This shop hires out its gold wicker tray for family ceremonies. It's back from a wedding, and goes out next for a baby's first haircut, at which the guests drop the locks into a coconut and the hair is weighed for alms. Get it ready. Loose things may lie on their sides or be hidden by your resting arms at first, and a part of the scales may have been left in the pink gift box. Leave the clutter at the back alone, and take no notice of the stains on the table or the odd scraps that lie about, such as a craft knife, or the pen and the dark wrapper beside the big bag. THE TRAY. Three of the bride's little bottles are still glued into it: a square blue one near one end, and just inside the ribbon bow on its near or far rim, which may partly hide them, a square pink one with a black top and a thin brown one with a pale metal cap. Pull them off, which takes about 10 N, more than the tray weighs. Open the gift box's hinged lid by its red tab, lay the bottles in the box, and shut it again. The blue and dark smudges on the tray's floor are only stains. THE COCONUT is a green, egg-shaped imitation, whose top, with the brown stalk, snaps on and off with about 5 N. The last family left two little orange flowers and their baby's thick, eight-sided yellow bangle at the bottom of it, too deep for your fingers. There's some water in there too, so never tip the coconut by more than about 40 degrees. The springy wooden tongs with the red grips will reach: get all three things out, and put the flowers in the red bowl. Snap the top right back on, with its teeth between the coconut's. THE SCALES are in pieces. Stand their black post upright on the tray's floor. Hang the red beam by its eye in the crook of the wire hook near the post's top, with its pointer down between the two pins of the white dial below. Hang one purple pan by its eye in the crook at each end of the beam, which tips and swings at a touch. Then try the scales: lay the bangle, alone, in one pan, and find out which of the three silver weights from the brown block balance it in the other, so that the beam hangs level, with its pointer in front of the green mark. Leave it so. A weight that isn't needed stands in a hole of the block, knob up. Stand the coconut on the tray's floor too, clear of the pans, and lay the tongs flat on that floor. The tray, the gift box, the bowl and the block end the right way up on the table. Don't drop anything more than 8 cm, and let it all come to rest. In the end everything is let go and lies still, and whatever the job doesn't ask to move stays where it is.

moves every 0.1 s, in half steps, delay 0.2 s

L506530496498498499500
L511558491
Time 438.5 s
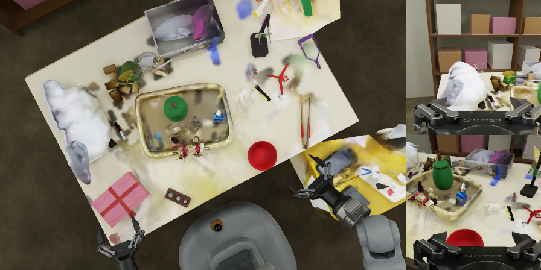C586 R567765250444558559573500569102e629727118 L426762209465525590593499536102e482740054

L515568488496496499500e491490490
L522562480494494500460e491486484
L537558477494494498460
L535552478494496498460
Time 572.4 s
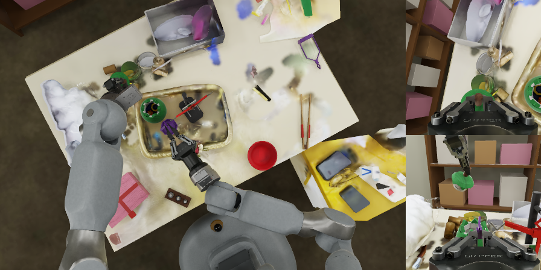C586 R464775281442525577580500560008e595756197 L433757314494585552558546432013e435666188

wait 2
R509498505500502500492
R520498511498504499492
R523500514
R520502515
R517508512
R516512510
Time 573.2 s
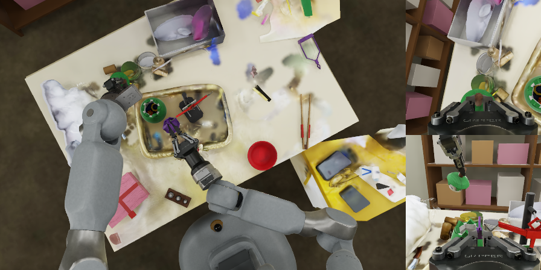C586 R467775283443526578581500559008e596756197 L433757314494585552558546432013e435666188

R516516510
R514518509
R512518508
R509520505
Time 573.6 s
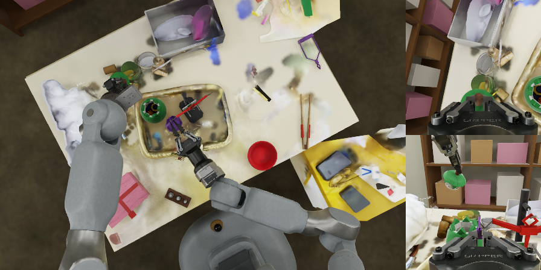C586 R469777284443526578581500559008e598755197 L433757314494585552558546432013e435666188

R509520505
R509518505
R507514504
R508514503
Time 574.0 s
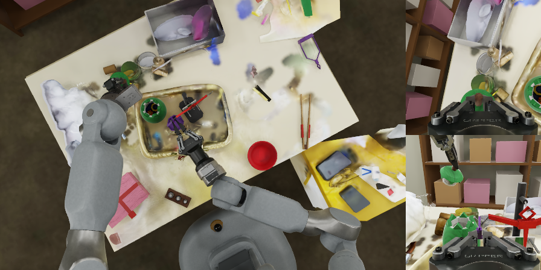C586 R470780285443526578581500559009e598755197 L433757314494585552558546432013e435666188

R508514503
R508516503e499504489
R506510502500502500514e497504490
R506506502498502499512
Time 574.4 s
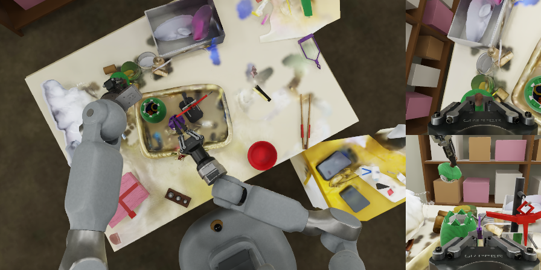C586 R471782286443526578581500559009e598755197 L433757314494585552558546432013e435666188

R502502501500500500510
hold
hold
hold
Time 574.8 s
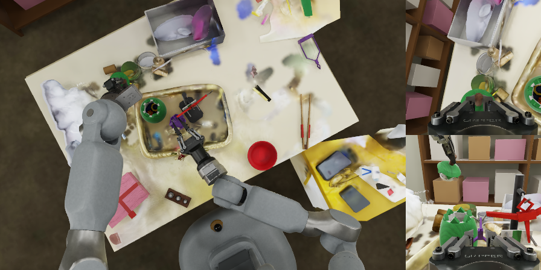C586 R471782286443526578581500558019e598756196 L433757314494585552558546432013e435666188

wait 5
R515494480
R531486458
R531486458502494494500
R526486469506488487500
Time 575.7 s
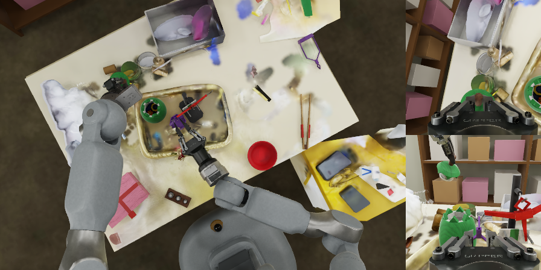C586 R475782282444526579581500558019e602754195 L433757314494585552558546432013e435666188

R523490489513482481500
R518496498514478477500
R523498508515476475500
R523494508517476476500
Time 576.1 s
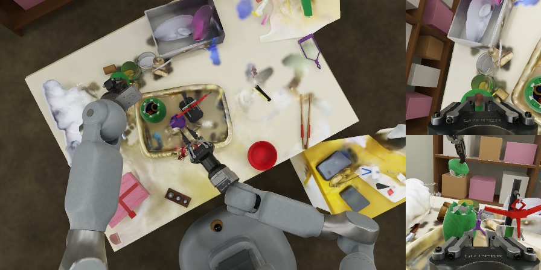C586 R479781278438528573573485567019e612749197 L433757314494585552558546432013e435666188

R530498510517476474500e545458528
R529500508515476475500e544456526
R537498515515478475500
R538496513517476476500
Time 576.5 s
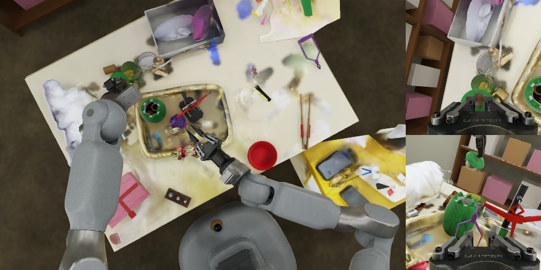C586 R485782280431533564555466576019e621740205 L433757314494585552558546432013e435666188

R540500512517476476509
R540502512515476474509
R544502513515476474506
R548500514517476476500
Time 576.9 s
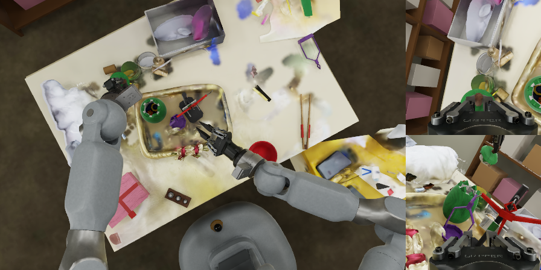C586 R493782281427540555532449580026e630729210 L433757314494585552558546432013e435666188

R550504515517476476500
R553506518515476475500
R556506521515476475500
R560506523515476474500e523460501
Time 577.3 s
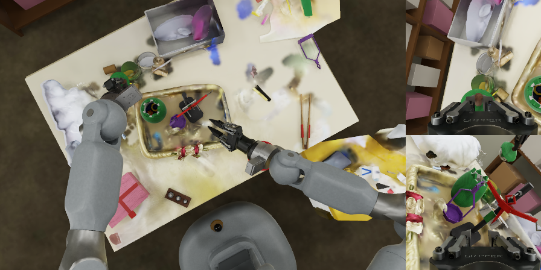C586 R502783283425547546506436577027e636718214 L433757314494585552558546432013e435666188

R560508523515476475500e520466498
R561502527516478478500
R566506529515478475500
R565508526515476475500
